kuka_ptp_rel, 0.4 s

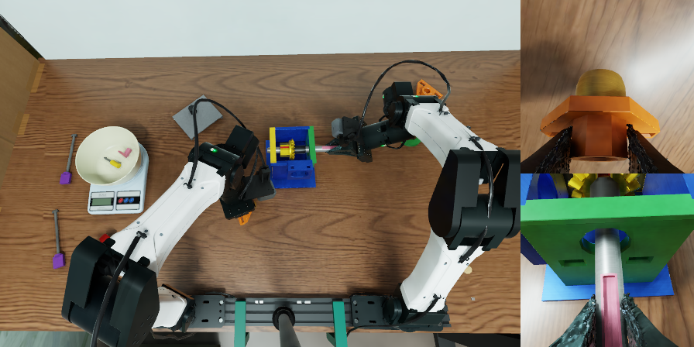R joints 0 122 85 -55 -54 -94, 389 -120 97, 0 81 -59, 100 2 3, 16. L joints -27 93 64 -60 6 45, 244 109 96, -4 -10 -99, -94 -33 7, 27. Camera 68 33 799, 34 4 -94, 0 -100 -4

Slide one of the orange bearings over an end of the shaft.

R: GRIP(0.0)
L: PTP_REL {A1 16.74, A2 13.35, A3 7.38, A4 6.74, A5 25.12, A6 21.84}
L: GRIP(0.0)
